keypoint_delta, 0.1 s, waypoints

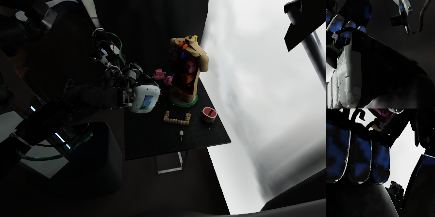R -79 348 448, 23 -36 90, -83 -56 -1, 12, tips 52 97 72, 53 60 76, 28 80 14, 41 79 -2, 54 79 -14. L -97 365 459, 97 -5 -22, -19 32 -93, 33, tips 39 -103 74, 39 -44 77, 23 -73 15, 37 -72 0, 52 -72 -12. Camera 630, -1 76 65, 100 2 0

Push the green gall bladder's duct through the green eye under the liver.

R501500501489494500508507500t500501500i500500500 L505499499507491531494512471t500507498i500494498l500500500
